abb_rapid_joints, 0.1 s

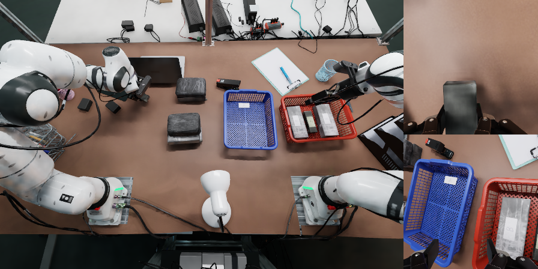R joints 0 -32 -2 -158 32 124 -32, 362 -439 251, 7 46 -89, 20 -88 -44, 70. L joints -16 22 4 -128 -2 150 103, 535 411 46, 1 0 -100, -91 41 -1, 42. Camera -11 34 933, 32 2 -95, 0 -100 -2
T_ROB_R: MoveAbsJ [-0.3,-32.2,-2.0,-157.5,32.2,124.1,-31.8], vmax, fine, tool0;
T_ROB_R: g_MoveTo 69.9;
T_ROB_L: MoveAbsJ [-15.7,21.5,3.9,-128.3,-1.8,150.4,102.9], vmax, fine, tool0;
T_ROB_L: g_MoveTo 42.0;

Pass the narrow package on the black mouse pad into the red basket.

T_ROB_R: MoveAbsJ [3.6,-33.9,-2.3,-159.4,39.5,125.8,-35.3], vmax, fine, tool0;
T_ROB_R: g_MoveTo 69.7;
T_ROB_L: MoveAbsJ [-12.0,15.2,1.3,-127.1,-8.7,139.6,106.1], vmax, fine, tool0;
T_ROB_L: g_MoveTo 2.3;
